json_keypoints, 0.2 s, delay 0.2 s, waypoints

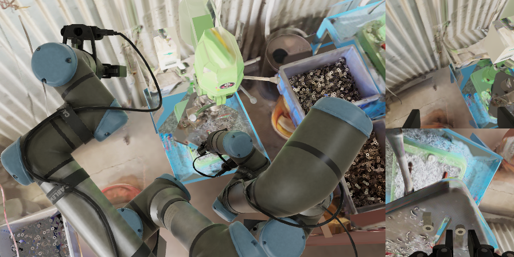R 347 -4 19, 31 28 -91, -67 74 0, 20. L 373 281 440, 50 2 -87, 3 -100 0, 87. Camera -92 5 1226, 37 4 -93, 6 -100 -1
{"right": {"points": [309.8, -38.5, 127.6, 360.3, -19.2, 18.6, 333.3, 10.6, 18.7]}, "left": {"points": [313.0, 278.9, 544.4, 374.2, 227.2, 440.2, 371.0, 334.5, 440.4]}}

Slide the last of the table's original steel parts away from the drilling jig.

{"right": {"points": [309.3, -38.2, 147.5, 360.2, -19.1, 38.6, 333.5, 10.4, 38.6]}}
